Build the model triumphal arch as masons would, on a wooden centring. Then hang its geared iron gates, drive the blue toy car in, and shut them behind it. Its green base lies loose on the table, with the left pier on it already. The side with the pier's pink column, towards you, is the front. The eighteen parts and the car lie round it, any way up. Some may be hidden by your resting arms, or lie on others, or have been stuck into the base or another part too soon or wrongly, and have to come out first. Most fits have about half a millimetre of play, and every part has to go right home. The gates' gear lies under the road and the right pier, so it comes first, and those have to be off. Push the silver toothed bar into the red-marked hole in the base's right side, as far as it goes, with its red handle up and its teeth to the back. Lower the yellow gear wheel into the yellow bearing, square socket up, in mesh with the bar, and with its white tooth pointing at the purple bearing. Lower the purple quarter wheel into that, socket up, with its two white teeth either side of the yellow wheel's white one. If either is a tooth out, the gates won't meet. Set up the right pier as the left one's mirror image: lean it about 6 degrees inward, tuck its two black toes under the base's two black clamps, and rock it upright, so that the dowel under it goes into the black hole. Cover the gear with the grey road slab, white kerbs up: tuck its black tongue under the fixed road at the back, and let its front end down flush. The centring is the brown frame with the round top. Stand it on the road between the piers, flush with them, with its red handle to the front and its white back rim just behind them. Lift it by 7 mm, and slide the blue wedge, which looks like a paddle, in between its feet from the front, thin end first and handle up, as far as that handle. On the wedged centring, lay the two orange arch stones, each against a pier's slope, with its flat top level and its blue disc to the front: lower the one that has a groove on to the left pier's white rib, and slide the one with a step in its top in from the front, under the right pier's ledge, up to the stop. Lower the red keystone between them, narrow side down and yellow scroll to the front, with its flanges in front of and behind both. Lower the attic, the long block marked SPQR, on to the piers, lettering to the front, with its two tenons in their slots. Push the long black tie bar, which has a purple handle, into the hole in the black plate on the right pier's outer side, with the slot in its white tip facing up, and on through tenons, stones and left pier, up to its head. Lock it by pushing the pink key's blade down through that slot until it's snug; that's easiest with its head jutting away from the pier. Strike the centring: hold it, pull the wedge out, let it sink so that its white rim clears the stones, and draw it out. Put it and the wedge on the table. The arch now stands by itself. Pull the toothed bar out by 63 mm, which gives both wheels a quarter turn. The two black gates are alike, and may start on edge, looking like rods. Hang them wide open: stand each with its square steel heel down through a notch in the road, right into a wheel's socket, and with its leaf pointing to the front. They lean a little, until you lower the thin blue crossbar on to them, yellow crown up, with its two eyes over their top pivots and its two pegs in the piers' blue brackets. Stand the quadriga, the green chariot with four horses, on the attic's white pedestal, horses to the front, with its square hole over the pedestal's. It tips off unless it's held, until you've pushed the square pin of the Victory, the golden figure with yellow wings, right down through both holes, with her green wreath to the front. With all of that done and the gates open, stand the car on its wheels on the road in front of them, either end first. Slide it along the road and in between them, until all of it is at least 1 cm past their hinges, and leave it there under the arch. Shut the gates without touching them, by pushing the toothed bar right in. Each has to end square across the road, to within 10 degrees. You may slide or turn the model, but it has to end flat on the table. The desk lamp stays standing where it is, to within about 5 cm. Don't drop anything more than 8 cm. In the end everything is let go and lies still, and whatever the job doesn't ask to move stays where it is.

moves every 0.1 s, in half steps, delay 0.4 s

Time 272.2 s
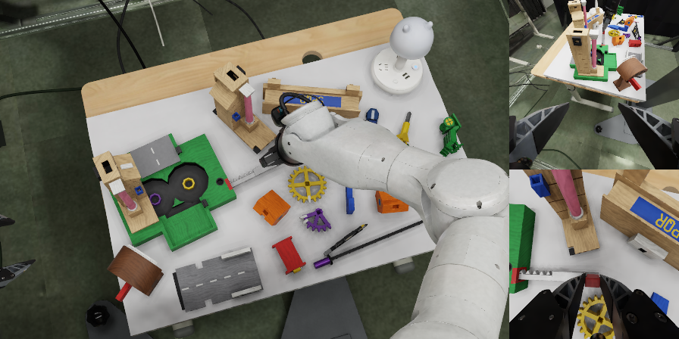C571 R514793358485596523586502551022e569686299 L393754301553578532551500414080e383685207

R540498524
R540498524
R540498522
R540498522
